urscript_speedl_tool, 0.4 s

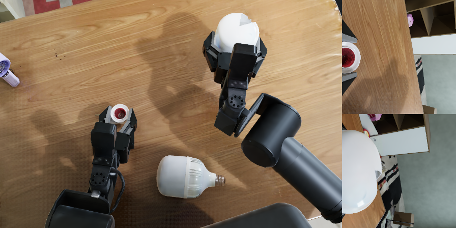R 147 902 408, 11 30 95, 99 4 -13, 96. L -121 983 243, 12 45 88, 99 0 -13, 44. Camera 1044, 0 97 24, 100 0 0

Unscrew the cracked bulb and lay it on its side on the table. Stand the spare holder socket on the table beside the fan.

speedl(in_tool([0.003, 0.000, 0.000, 0.00, 0.00, 0.00]), a=5) # right
rq_move(122) # right
speedl(in_tool([0.005, -0.001, 0.002, -0.01, 0.01, 0.00]), a=5) # left
rq_move(254) # left
